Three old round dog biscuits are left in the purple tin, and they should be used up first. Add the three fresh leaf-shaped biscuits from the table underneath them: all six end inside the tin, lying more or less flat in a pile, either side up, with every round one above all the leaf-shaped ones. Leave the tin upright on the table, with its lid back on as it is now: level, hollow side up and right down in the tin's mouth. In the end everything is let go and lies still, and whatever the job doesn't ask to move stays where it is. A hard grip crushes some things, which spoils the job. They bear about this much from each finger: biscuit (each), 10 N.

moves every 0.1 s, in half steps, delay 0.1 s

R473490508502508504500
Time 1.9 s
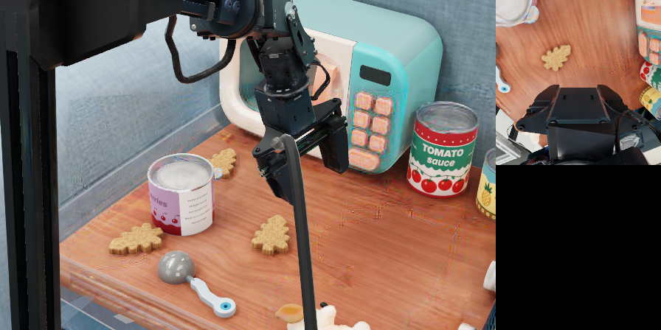C535 R516610397525597498422519440050

R449480516505514508500
R439478517505512510500
R433482517505512510474
R429486517505516510474
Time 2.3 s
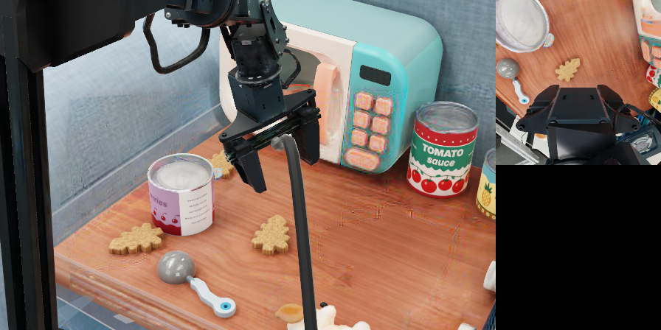C535 R508607399520598499415517450044

R431490517503512510486
R431490517503510510500
R429490515501514510500
R431490517501512510500
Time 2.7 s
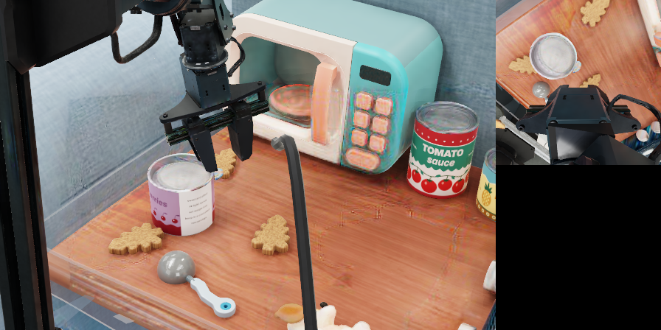C535 R494606402513599500408512462024

R435498517501510510500
R443506514499510508500
R451510512498508506500
R461508509498508506500
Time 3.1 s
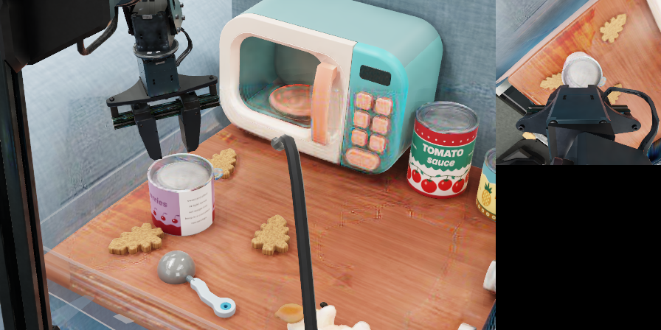C535 R482605405507600501404507472024

R474508506496504504500
R490514503496506504500
R498518500498510506500
R504522496498510506500
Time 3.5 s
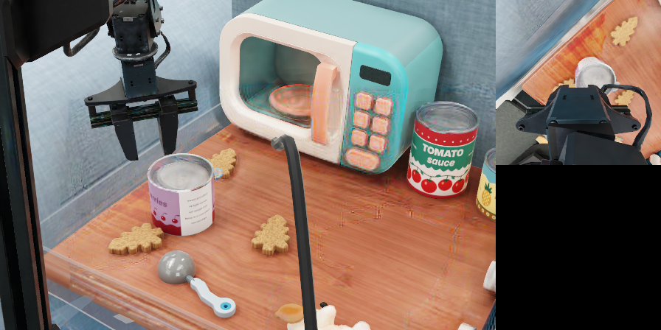C535 R477606405504600500403504477024

R508518499498510506500
R506518498496510504500
R508520499498508502500
R508522499
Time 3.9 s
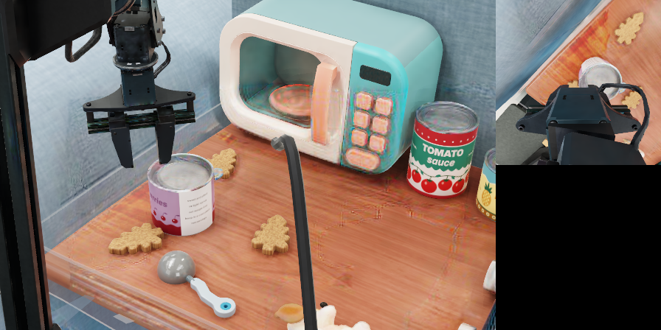C535 R477609405501600500402501481024

R506516500
R506508500
R506506500
R506506502
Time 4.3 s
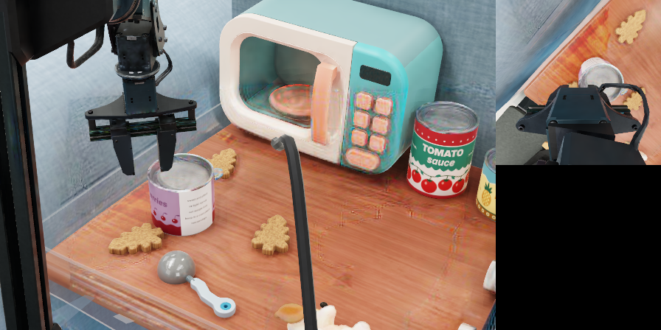C535 R477610405500600500402500482024

R506506502
R506506500
R504504500
hold
hold
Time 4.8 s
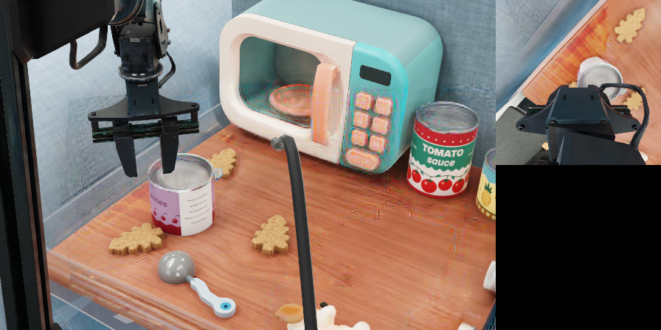C535 R477611405500600500401500483024

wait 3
R500508502
R500516506
R500520504
R500520500
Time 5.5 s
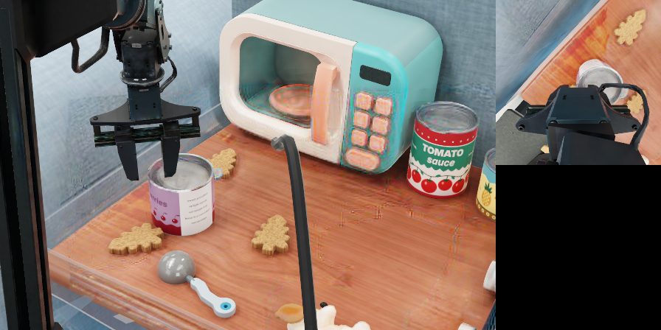C535 R478613406500600500401500483024

R500512498
R500508498
R500502500500500500476
R500502500500500500476
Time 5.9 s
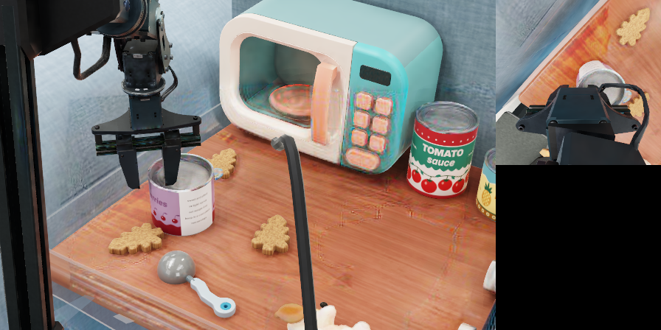C535 R478615406500600500401500483018

R498502500500498500489
R498502498498498500493
R500502498498500500493
R500500498500500500493
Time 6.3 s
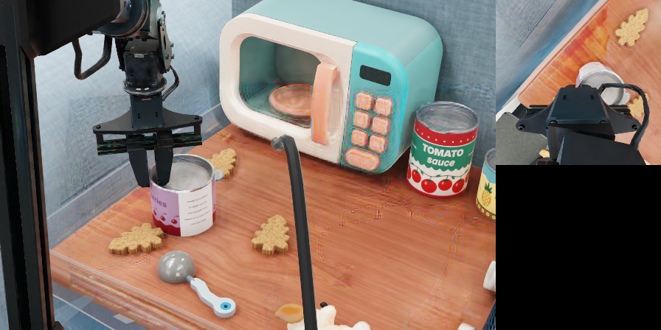C535 R478615406500600500401500483008

R500488504502500500493
R501480508504500500493
R501470508
R500468502
R500458500
R500450502
R500462504
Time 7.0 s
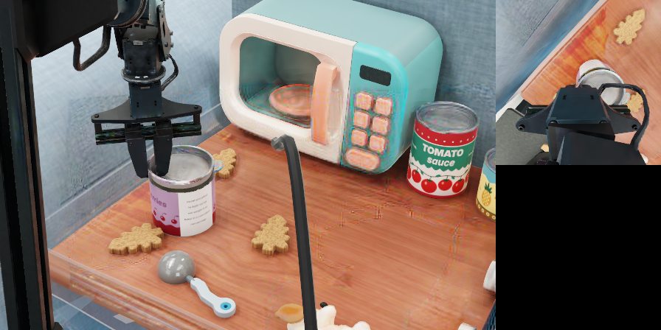C535 R478611406500600499401500483008

R500480504
R500490500
R500490500
R500490500
R500490500
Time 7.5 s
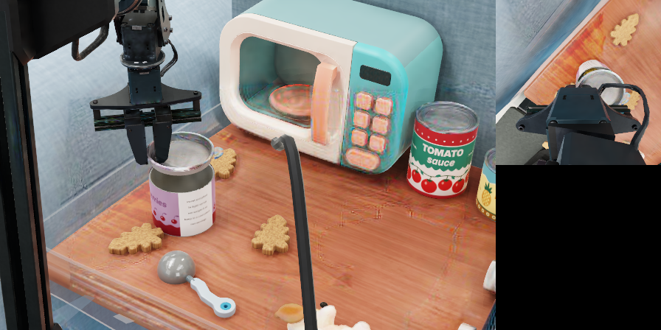C535 R478608406500600500401500483008

R498492500
R500496500
hold
hold
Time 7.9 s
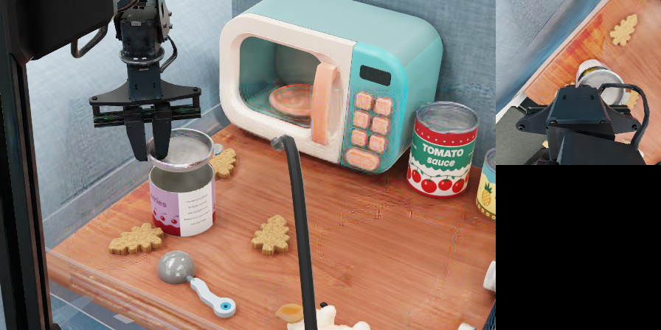C535 R478607406500600501401500483008

hold
R527500510498504500493
R558502520498508500493
R559506518498510500493
R561510513494512500493
R568506519496512502493
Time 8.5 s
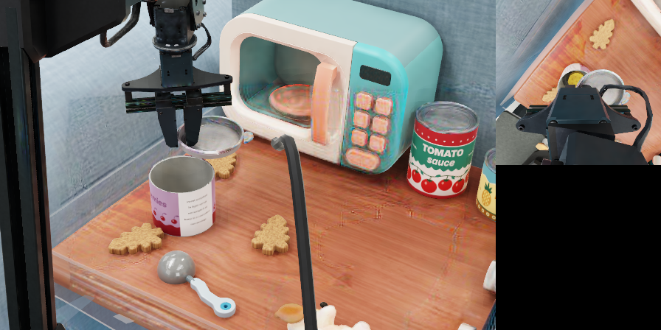C535 R486606410501600502401501488008

R559504518498512502493
R561508513498512500493
R567508517498512500493
R559508516498510500493
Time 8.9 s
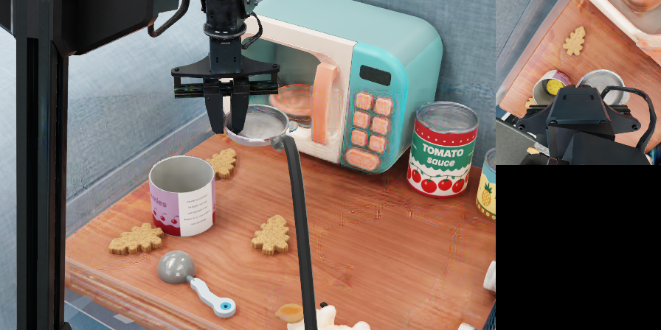C535 R498605415501600502400501495008

R544540505496512502493
R530568500494514502493
R520564500496512502493
R512558499498510500493
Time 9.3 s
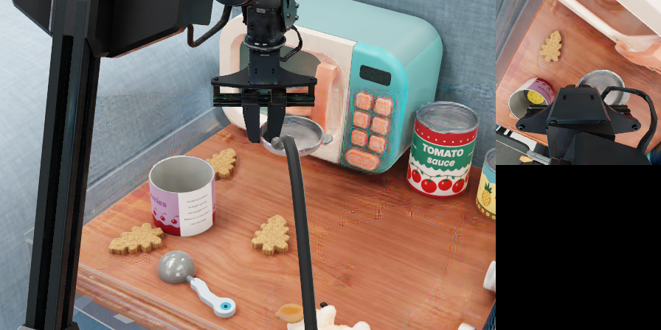C535 R505610416500600500400500501008

R506552498498510500493
R502550496498508500493
R502544498498506500493
R502536498
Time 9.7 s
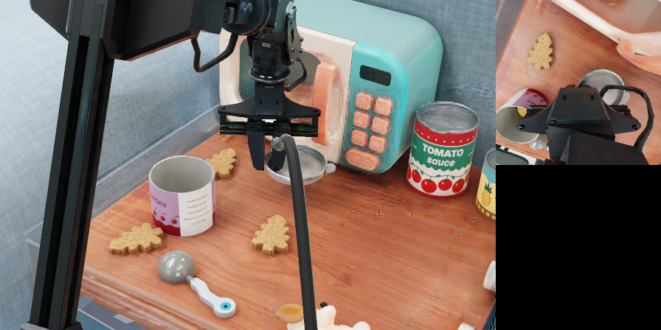C535 R506619417500600500400500507008

R504528498
R504524496
R502524496500504500493
R502524496
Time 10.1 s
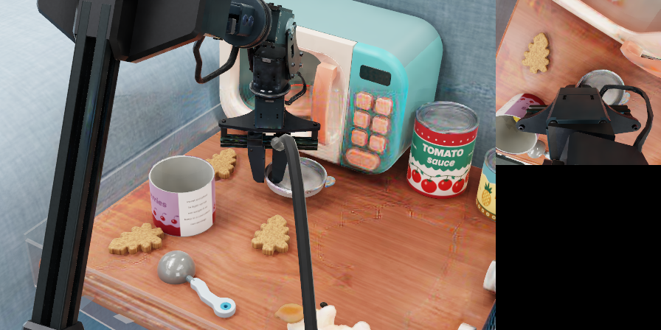C535 R506622417500600500400500508008

R504524496
R502524496
R502522498
R504518498500502500517
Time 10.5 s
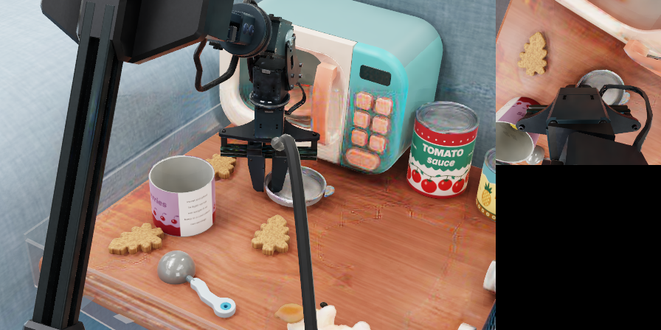C535 R506625417500600500400500508008

R502512498500500500517
R502510496498502500512
R502510496
R502510496
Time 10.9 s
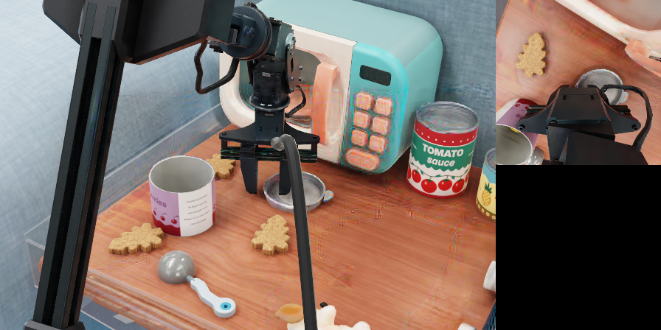C535 R506626417500600500400500508023

R502510496
R502508496
R502504500
hold
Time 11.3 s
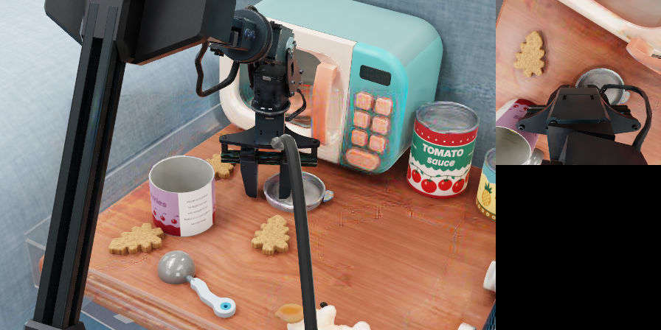C535 R506627416500600499400500509023

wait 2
R502488506504500498500
R505476510506500498500
R505468508
R500468502
R500456502516502495500
R500450498525506490500
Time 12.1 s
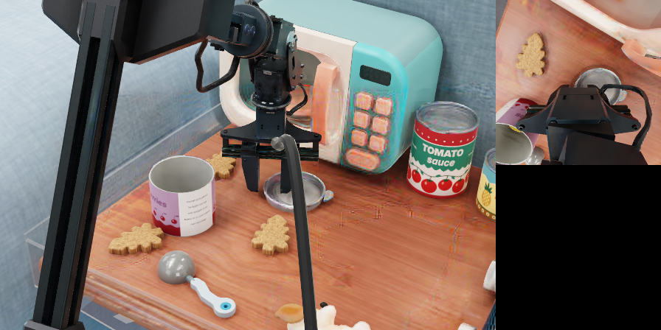C535 R507624417501600502400501510023

R490444499533506487500
R484442501535504487500
R476444500535502489500
R470448496535498489500
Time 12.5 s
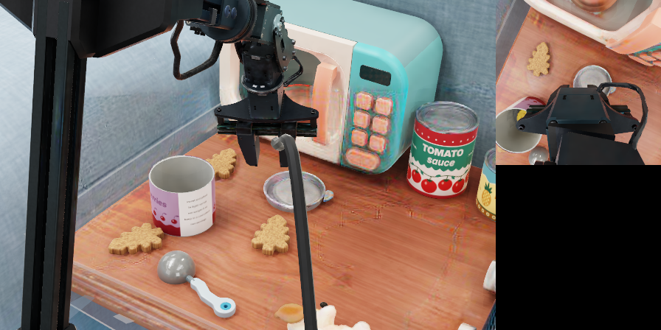C535 R507615416510597523401506516023

R459458491535496491500
R453462491535496491500
R449468490536494493500
R447474488536492493500
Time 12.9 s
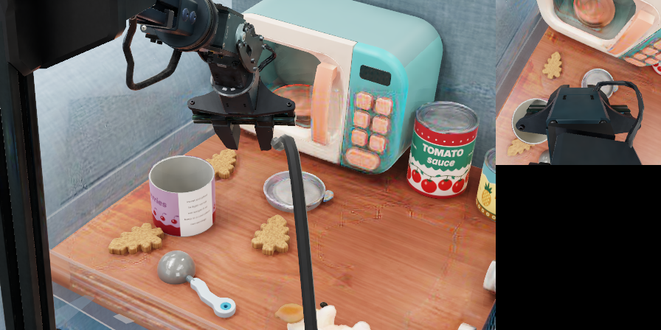C535 R501608414516587547402508519023

R447476486536492493500
R447476486536492495500
R447478486534490495500
R447478486534490497500
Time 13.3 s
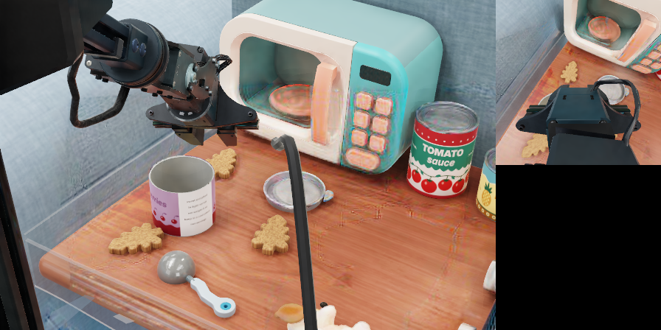C535 R492605412518572567402508518023

R445480486536488499500
R445480486534486501500
R461486491520486497500
R469498492518490499500
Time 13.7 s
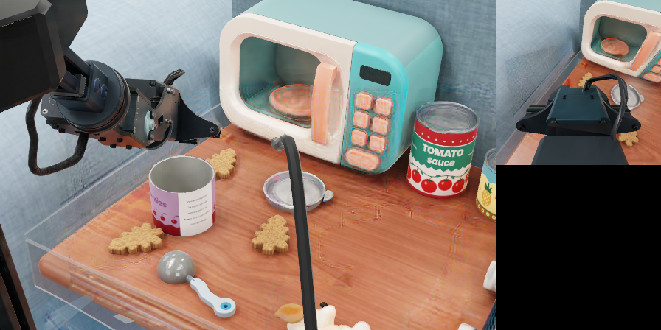C535 R484602409514554583401503515023

R467504492522492502500
R467510490516492501500
R478512496516496501500
R488518497514498503500
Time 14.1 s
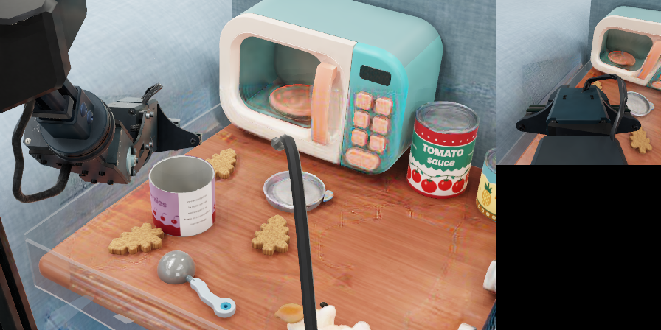C535 R479601408511539591401501512023

R492522499512498501500
R494520498510498501500
R494522498
R494520498
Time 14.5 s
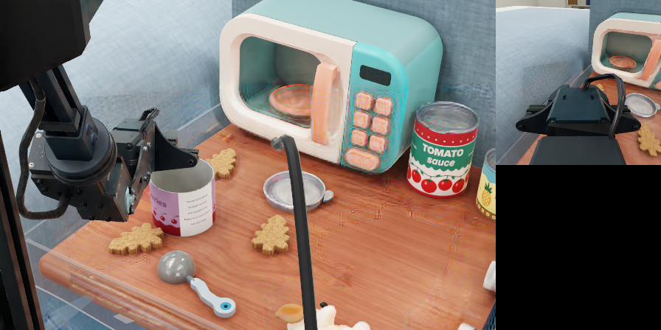C535 R479604408511530595401499512023

R494512498
R494506500
R494502500
R494500500
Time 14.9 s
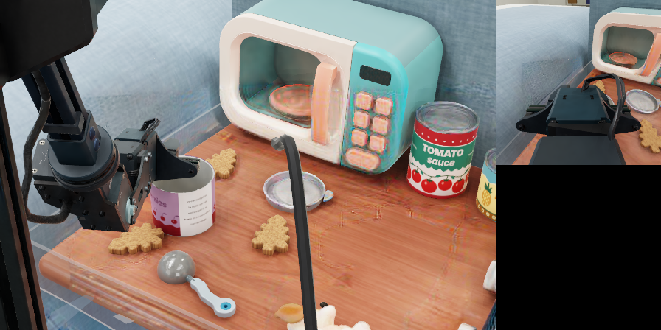C535 R479606407511531594401499512023

R494500500
R494500500
R494500500
R496500500
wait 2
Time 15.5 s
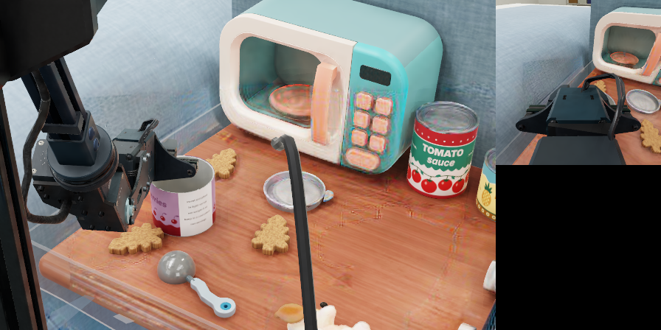C535 R479606408511531594401499512023

hold
R499510512502500500500
R502520524504500500500
R502534522
R503534520
R503526514
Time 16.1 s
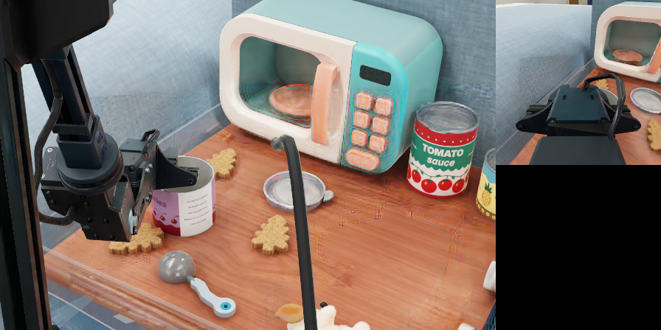C535 R479611410511530595401499512023

R503516510
R502506506500500500476
R502504502500500500476
R500502502500500498490
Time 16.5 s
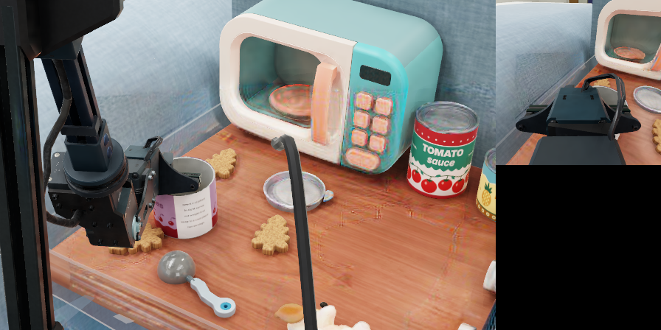C535 R479613412511529595401499512009

R500504502498500498493
R502504500498500500493
R502504500498500500493
R500496502
R500488502
R500476502
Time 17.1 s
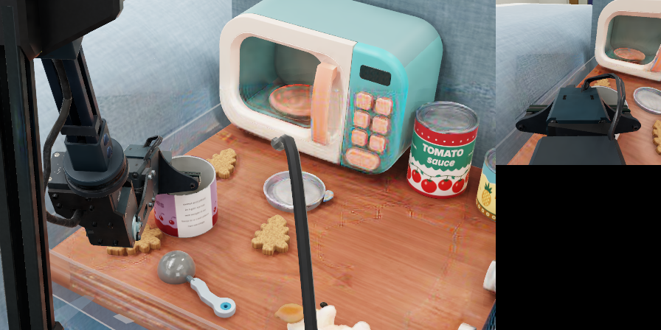C535 R479613412511529595401499511007

R500468500
R510464497488504501494
R519464493472506504494
R529456492472510504494
